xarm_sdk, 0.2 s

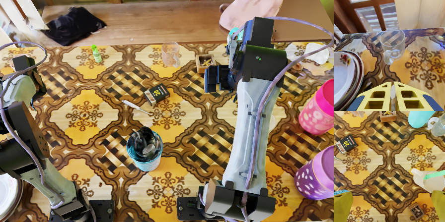R 269 -250 322, 47 -2 -88, -4 -100 0, 94. L 286 459 167, -17 84 -51, 98 11 -15, 2. Camera -121 -70 878, 49 -1 -87, -3 -100 -1
right.set_servo_cartesian([268.9, -249.7, 321.6, 179.8, -27.9, -2.2])
right.set_gripper_position(850)
left.set_servo_cartesian([285.9, 458.8, 166.8, -163.8, -58.0, 82.5])
left.set_gripper_position(22)

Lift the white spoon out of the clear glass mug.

right.set_servo_cartesian([268.8, -249.6, 321.7, 179.8, -27.9, -2.2])
left.set_servo_cartesian([285.5, 459.7, 210.3, -165.0, -58.6, 83.5])
left.set_gripper_position(0)
